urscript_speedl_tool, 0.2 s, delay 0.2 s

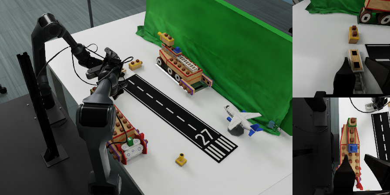R -150 816 893, -19 94 28, 83 0 55, 52. L -140 971 1269, 56 66 50, 66 1 -75, 53. Camera 994, 0 67 74, 100 0 0

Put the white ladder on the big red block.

speedl(in_tool([0.000, 0.000, 0.000, 0.00, 0.00, 0.00]), a=5) # right
rq_move(122) # right
speedl(in_tool([0.000, 0.000, 0.015, 0.00, 0.00, 0.00]), a=5) # left
rq_move(117) # left
